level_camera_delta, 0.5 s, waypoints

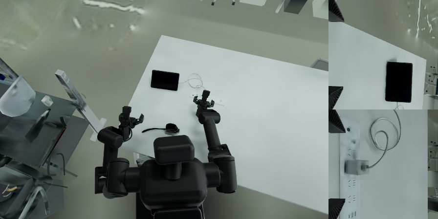R 315 1309 828, 25 58 77, 95 0 -31, 108. L -207 1175 628, 11 59 80, 99 -1 -13, 108. Camera 1383, 0 87 49, 100 0 0

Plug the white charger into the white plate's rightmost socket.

R517541554499501500450
